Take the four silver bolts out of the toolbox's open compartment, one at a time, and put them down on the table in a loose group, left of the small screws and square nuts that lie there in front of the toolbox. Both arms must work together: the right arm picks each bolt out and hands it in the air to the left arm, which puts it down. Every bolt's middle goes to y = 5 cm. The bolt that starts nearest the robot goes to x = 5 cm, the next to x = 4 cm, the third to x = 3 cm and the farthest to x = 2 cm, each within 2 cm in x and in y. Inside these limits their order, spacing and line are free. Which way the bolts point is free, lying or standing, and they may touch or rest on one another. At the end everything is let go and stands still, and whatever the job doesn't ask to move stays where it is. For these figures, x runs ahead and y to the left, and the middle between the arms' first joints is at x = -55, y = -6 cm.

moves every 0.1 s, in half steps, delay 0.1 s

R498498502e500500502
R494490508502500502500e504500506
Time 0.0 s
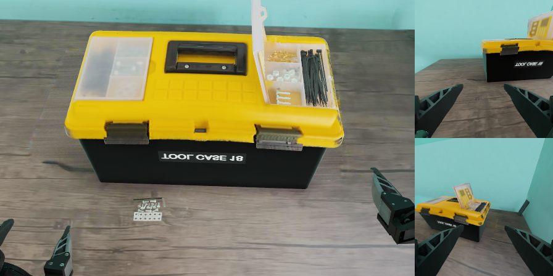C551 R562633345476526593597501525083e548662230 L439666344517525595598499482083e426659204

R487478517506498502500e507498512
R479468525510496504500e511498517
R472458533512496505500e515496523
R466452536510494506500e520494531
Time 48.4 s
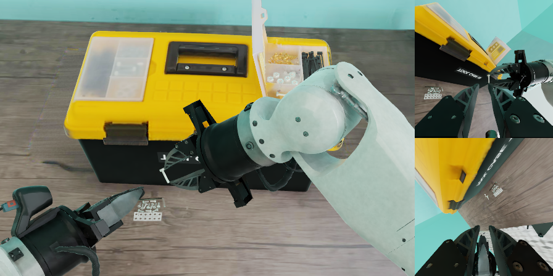C551 R486650355430570517546562436021e572624280 L477651348570514570554426461019e409658230

R486494499498502506490e472534495 L506490502
R484496497496502506490 L506492502500500496500
R488494499 L506492502
R494494500 L504494500
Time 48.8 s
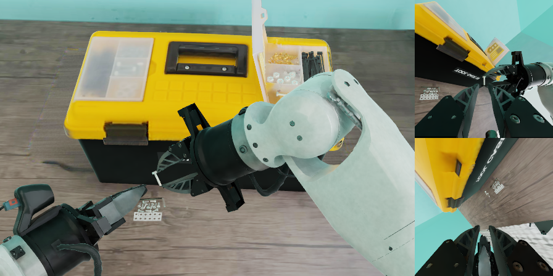C551 R483651354429568517543562434021e569629280 L477650348571513570553424461019e410658230

R498492502e490512498 L502496500
R498492504e490510498
R496492502
R500492504
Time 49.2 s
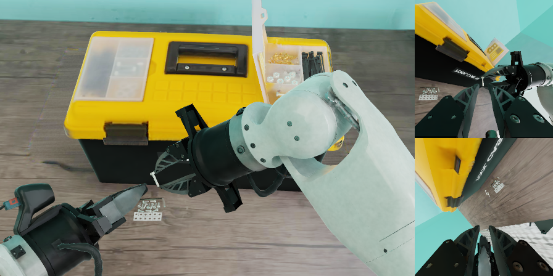C551 R482651354428568516543561434021e567630280 L478649348571513570552424461019e410658230

R500492504
R498492504
R500492504
R500492504
R500492504
R500492504
R500492504
R498494502
R498496502
R498496502
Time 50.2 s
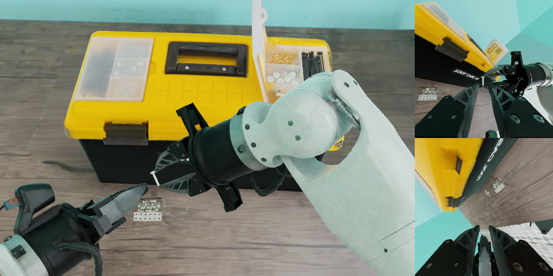C551 R482650354428568517543562434021e567630280 L478649348571513570552424461019e411659230

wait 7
L508500510
L517502517
L517504517
L508504510
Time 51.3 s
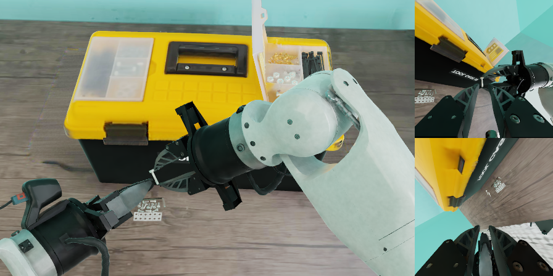C551 R482650354428568517543562434021e567630280 L480649350571512569552424461019e412659233

L506502508
L508502510
L509502512
L509504512
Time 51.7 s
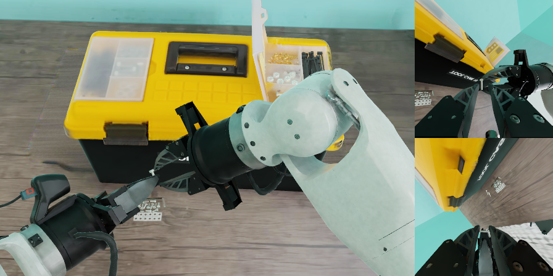C551 R482650354428568517543562434021e567630280 L482649352571512569552424461019e413659235

L509504512
L506504508
L502502504500498500480
L500500500500500500480
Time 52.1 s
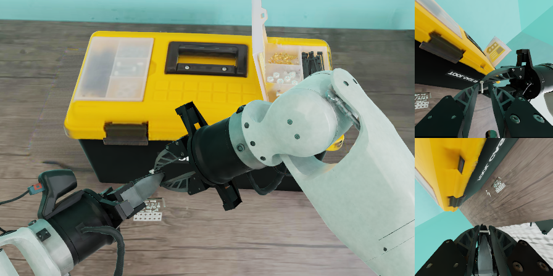C551 R482650354428568517543562434021e567630280 L484650354571513570552424461013e414659236

L500500498500500500493
L502498498
L502498498
L502498498
L502498498
L502498498
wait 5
R500500500500502502514
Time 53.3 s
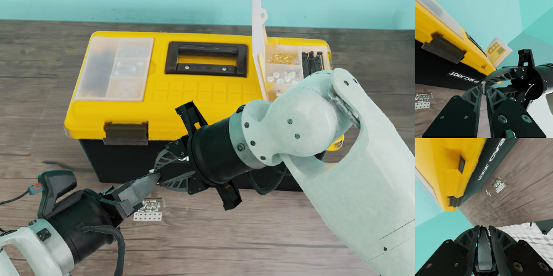C551 R482650354428568517543562434021e567630280 L483650354570513570553424461004e415659236

R502500500500502502507
R516490497506498494500 L492500490
R530476495511494485500e508492500 L479504483500500504497
R546470506517492479500e514482505 L465512488503500512497
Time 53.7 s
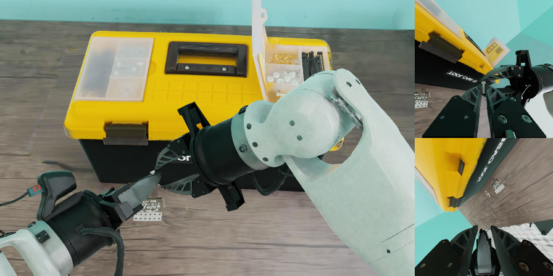C551 R484649354430569518545562436028e568629280 L483649352571512569552424461004e414659236

R559470517521490477500 L460520496503500518497
R547480518515494483500 L468518502503498514497
R545486520513494483500 L475524511503498516497
R557490523517492477500 L471538519503500524497
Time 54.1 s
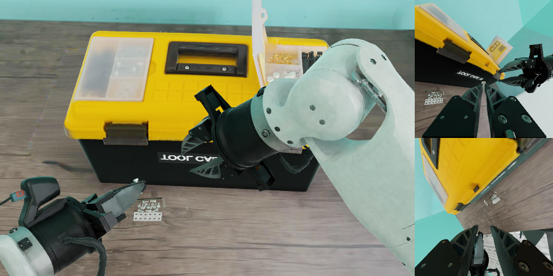C551 R494644357439576523557562446028e571625281 L477652351570517570559430459004e409657234

R553486523515496481500 L473532519503500520497
R551488524513494483500e528460503 L473532521505500520497
R561488527517492479500e532454500 L469538524505500524497
R557488525515494481500 L471532521503498520497
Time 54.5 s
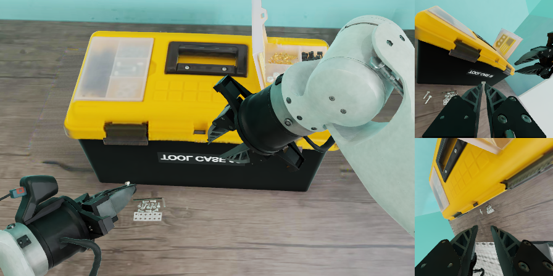C551 R503643361447580528566560455028e575620281 L473658354568524570567440456004e405655236

R551488524513494481500 L473532521503500520497
R561488527515494477500 L469538524505500524497
R553486523513494481500e524464495 L471530521505498520497
R549492528515494481500e524462497 L473534521503500520497
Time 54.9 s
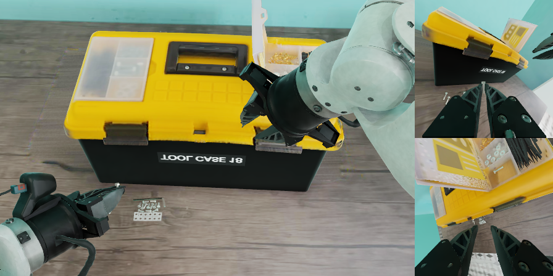C551 R516640367459584535578553466028e579614281 L467665359563533570576453454004e401652240

R558494537519492475500 L465540528505500526497
R539496526513494483500 L471530521505498520497
R523500525513494483500 L471530519503500520497
R524506531519492475500e506484502 L463542526505500526497
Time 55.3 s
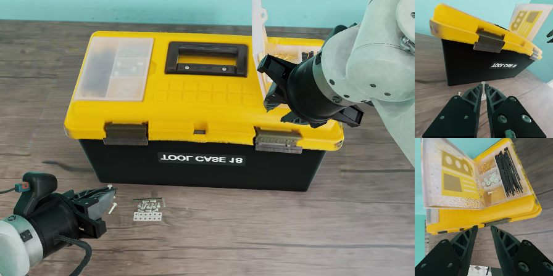C551 R525639373469584543586544475028e581609281 L463672362558540571581466452004e398650243

R518510533521490473500e504484502 L457548532507500530497
R518512533523488471500 L461550530506500532497
R512514535521488473500 L466550536505500530497
R504516534519490475500 L476550535505500524497
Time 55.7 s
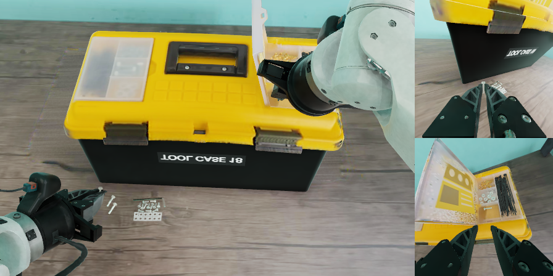C551 R530640381482581556595529488028e581607282 L456682368550548572586486450004e397648248

R499516520511494483500 L485534523503498514497
R499514514507494488500 L495528520500498508497
R503510518509494486500 L499528524502498508497
R501512516509494488500 L501528520502500506497
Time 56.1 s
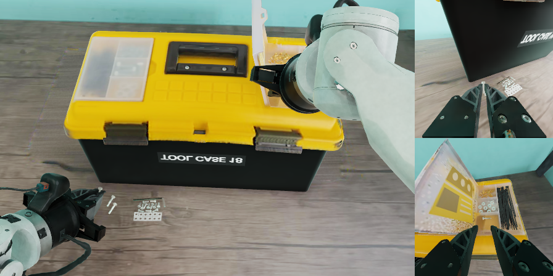C551 R530642387490577563598518495028e579608283 L455689373545551573587496450004e399647252

R501512512508496490500 L499524516
R500510508504498492500e502488502 L497518516500498504497
R498508508504496494500e502486502 L497514512
R505504512508496492500 L496510510
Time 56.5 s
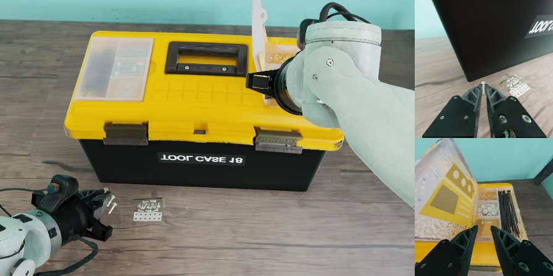C551 R530644389493575566599511498028e579608283 L456693375544552574587498450004e401648255

R509506512508498492500 L496508510502500504497
R502508510506498492500 L498508510
R502508510504498492500 L498508508
R498508508504496494500 L496508508
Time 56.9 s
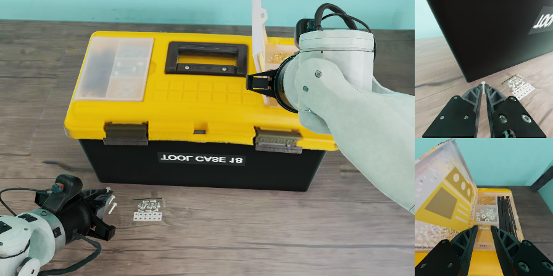C551 R531644392496571570600505501028e579607284 L457695377543552574586499450004e403648256

R500504504 L496504506
L494500504
L494500502
L494500502
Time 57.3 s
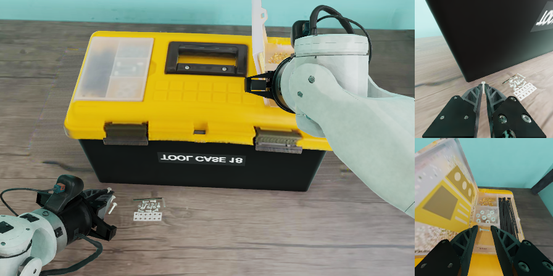C551 R531645393496570571600503502028e578607284 L457696377543552574586499450004e403648257

L494500502
L494500502
L494500504
L496500502
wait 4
R500512504 L498500502500498502514
R498522508500502500500 L498500502500498502506
R498532508
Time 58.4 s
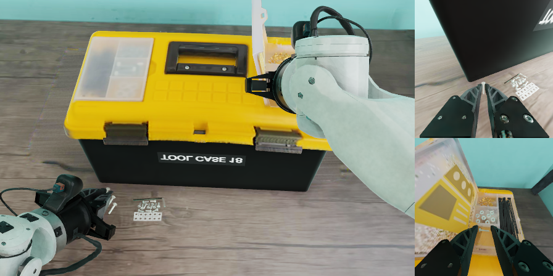C551 R531646393497570571600503502028e578608284 L456696378542552574587500451009e403648257

R496536506
R500522504 L500492494
R498506500 L498484490
L493482488
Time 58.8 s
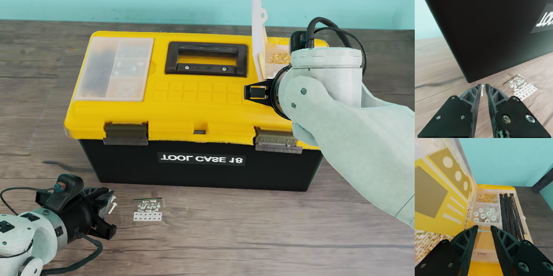C551 R531651395497570572600503501028e577609284 L456695377542552574587501451008e403648256

L493484488
L496486490
L496488492
L496492494
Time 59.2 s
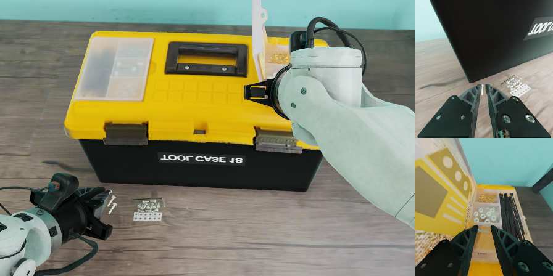C551 R531651395497570572600503501028e577609284 L455692375542552574587501451008e401648254

R498502498498502500485 L496494494
R498502498498502500485 L496492492
R496500500500500500491 L496490492
R500500500500500500492 L496494494
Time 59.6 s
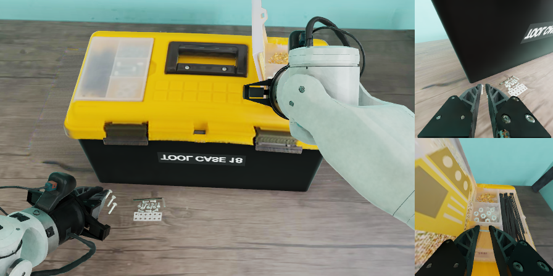C551 R531651394498570571600503500021e576609285 L455690374542552574587501451008e400647253

R500500500500500500492 L498498496
L496502498
hold
hold
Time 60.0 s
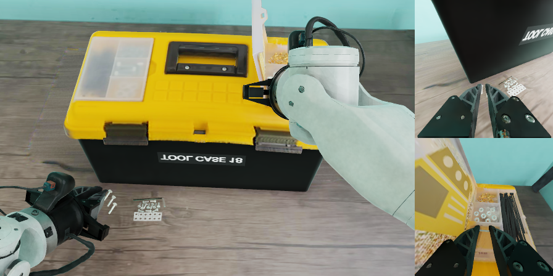C551 R531651394498570571600503500021e576609285 L455689374542552574587501451008e399647253

hold
hold
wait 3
R500484492494502508490 L504494494498500496512
R499468484487504517490 L505486486498500490512
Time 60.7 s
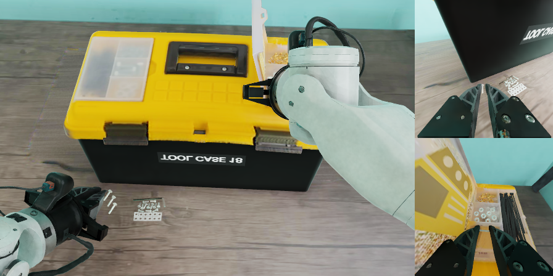C551 R531651394497571570600504500021e577609285 L454689373542552574587500451010e399647252

R501456474483508523490 L509474476497500484507
R500450468483512527490 L510468467497500480500
R496462460481512527490 L512462463497500476500
R492472454481510527490 L514462459495500476500
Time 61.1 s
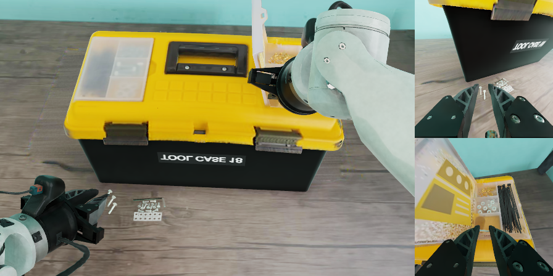C551 R530645387488580559598521492021e578607284 L456683368548548573586487451019e397648247

R490476454481510527490 L514462459495500476500
R488480455479512529490 L514460461495500476500
R482486457479512529490 L514460463495500476500
R478490461479510527490 L516460465495500474500
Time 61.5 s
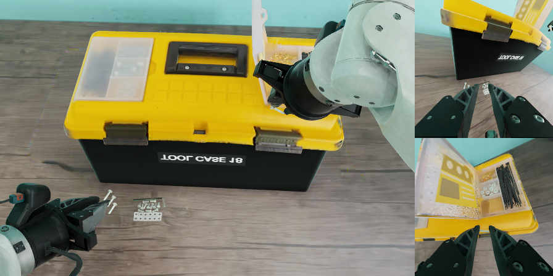C551 R526641376474584547590539480021e581606282 L459676360556542571583470453019e395649240

R462496462479510527490 L519462469495498474500
R452502462479512527490e506500496 L523460473497498476500
R442510465479510527490e498506500 L527460477497500476500
R441514473481510525490 L527462479495500478500
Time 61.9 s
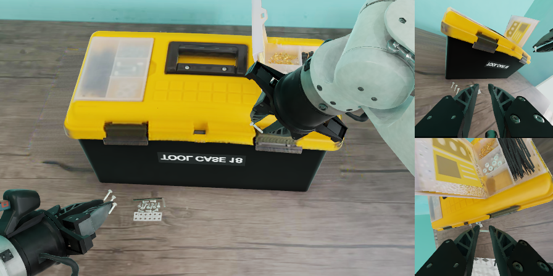C551 R518641369461584537580551468021e582606281 L462668354562534571577455455019e396650235

R455512484489506517490 L517474487497500486500
R453512482489504517490 L522472491497500484500
R441510479483508523490 L528466491495498480500e532520490
R453510482487506517490 L524474491497500486500
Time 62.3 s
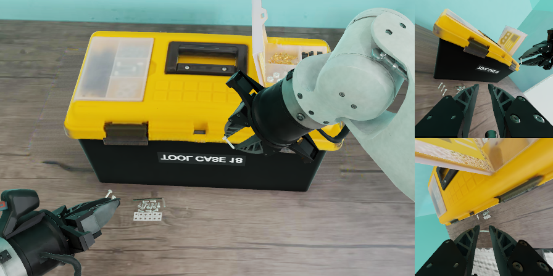C551 R506644363449581529568558456021e580610281 L467661351566527570569442457019e399653232

R455510484487506517490e478538501 L524474493497500484500
R443510481483508523490e474550499 L528468493497500480500
R451512482487506519490 L524474493497500484500
R465510486489506515490 L518478497497500488500
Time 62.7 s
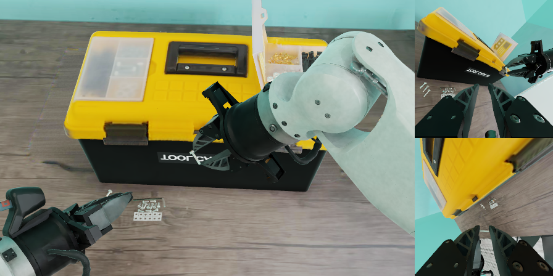C551 R497646360441577523559561447021e577616282 L472656350569520570562434458019e404656231

R463506488489506517490 L518478497497500488500
R463508486489504515490e474542495 L518480497498500490500
R471506489492504510490e472544493 L514484497500500492500
R480502495494504510490 L512486497500500494500
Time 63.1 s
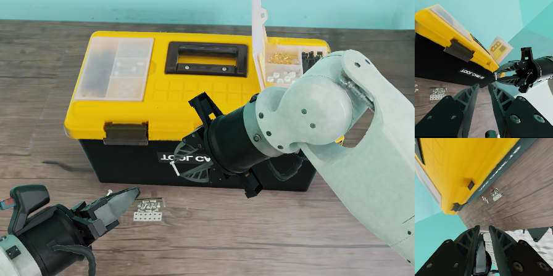C551 R489648356433572519550562440021e573622281 L475652349570516570556428460019e408657231

R486502497496504506490 L508490498500500494500
R486500497496504506490 L508492498
R486502495496502506490e478528495 L506494498500500496500
R488500497496502504490e476530495 L506492498
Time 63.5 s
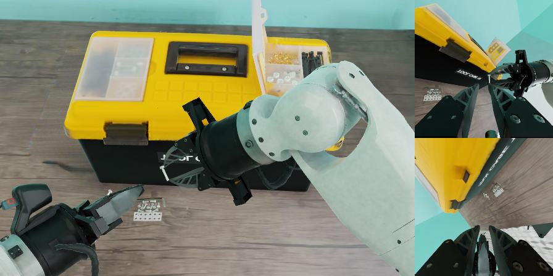C551 R485649355430569518546562436021e571626280 L476650349570514570554426460019e409658230

R486500497496502506490 L506492500498500496500
R490500498496502506490 L506492500
R492502498 L506492500500500498500
L504494500
